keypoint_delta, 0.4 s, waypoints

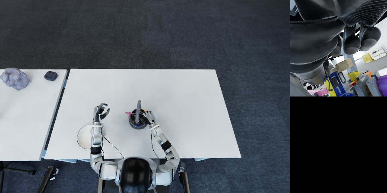R -21 965 368, -94 32 15, -10 -65 75, 0, tips -42 85 123, -38 98 122, -32 75 77, -47 78 73, -57 81 60. L -217 843 376, 85 -2 52, -45 -52 72, 19, tips 14 80 130, 12 113 129, 14 81 76, 29 84 75, 42 84 66. Camera 1121, 2 88 48, 100 -2 0

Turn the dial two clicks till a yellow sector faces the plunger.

R498503500499499501500499501t500500500m500500500 L500500500499498502503503496t500500500i500499500l500500500
